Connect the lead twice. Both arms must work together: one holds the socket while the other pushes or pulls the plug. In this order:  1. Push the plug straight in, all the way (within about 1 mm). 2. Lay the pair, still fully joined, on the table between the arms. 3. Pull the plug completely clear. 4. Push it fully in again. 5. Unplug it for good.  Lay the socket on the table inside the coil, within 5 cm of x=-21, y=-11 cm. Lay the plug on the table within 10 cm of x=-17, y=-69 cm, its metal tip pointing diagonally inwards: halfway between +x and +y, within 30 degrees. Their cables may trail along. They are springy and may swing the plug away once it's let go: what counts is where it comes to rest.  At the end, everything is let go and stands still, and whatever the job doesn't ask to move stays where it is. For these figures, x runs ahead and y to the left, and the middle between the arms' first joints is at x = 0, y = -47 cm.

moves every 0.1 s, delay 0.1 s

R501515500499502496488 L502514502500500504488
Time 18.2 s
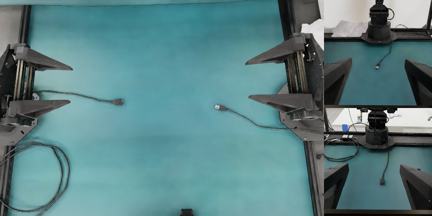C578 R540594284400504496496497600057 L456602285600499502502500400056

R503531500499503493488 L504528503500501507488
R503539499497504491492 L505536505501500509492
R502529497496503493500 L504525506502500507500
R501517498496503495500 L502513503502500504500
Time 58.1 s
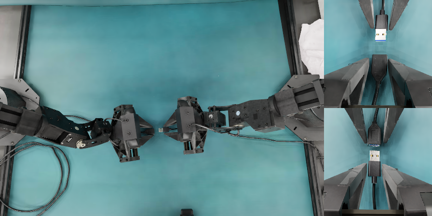C578 R503663268426566492488499599014 L492665269574566512517500401017

R498501500 L506489501500500497490
L506489500500500497490
L506489500500500497490
L507489501500500497490
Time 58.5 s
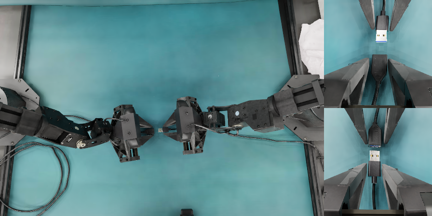C578 R502663268426566492488499599014 L492666269574566512517499401017

L507489501500501496490
L507489500501501496490
L506489500501500497490
L506490502
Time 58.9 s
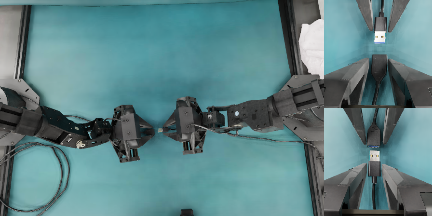C578 R502663268426566492488499599014 L492665268574566512516499401017

L506490501500500497490
L507489500500500497490
L507489500500500497490
L507489500500500497490
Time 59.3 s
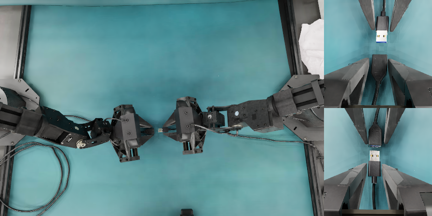C578 R502663268426566492488499599014 L492666269574566513517500401017

L507489500500501496490
L507489500500501496490
L507489501500500497490
L506490501500500497490
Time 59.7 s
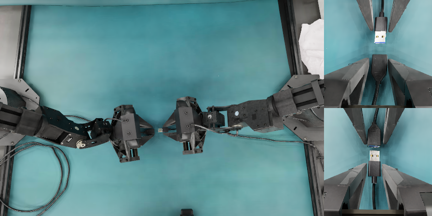C578 R502663268426566492488499599014 L492665268574566512516499401017

L506490501500500497490
R499502501 L505492501
R499505500 L503495501500500498490
R499505500 L503495501
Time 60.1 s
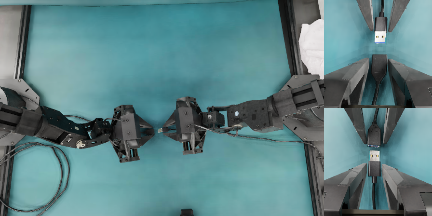C578 R502663268426567492488498599014 L492666268574566512516499401017

R498505500 L502496501500500499490
R498506500 L501498501500500500490
R498504500 L502498501
R498502500 L503497501
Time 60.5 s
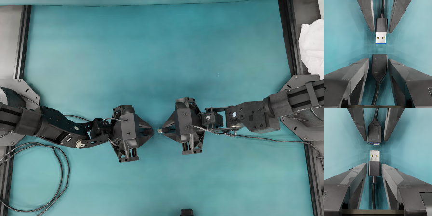C578 R502665268426567492487498599014 L491666268574567512517499401017

R497500500 L503496502
R497500499 L503496502
R497500499 L504496501
R498501500 L505495500
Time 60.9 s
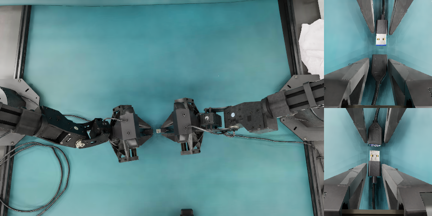C578 R501665267426566492487498599014 L491666268573567512517499401017

L505495501
L505495501
L505495501
L505495501
L505495501
L504496500
L504496500
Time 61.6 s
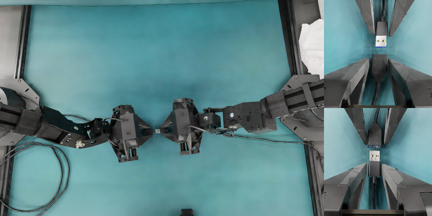C578 R500665267426566492488498599014 L491666268573567511516499401017

L504496500
L504496500
L504496500
L504496500
L503497500
L502497500
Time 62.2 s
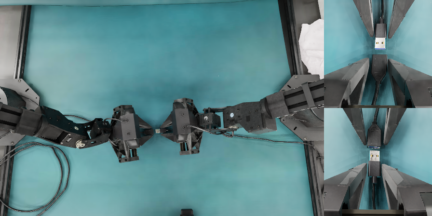C578 R500666267426566492488498599014 L492666268574566511516499401017

L501498500
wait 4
R499501500
R499502501
R498501500
R497500500
R496500500
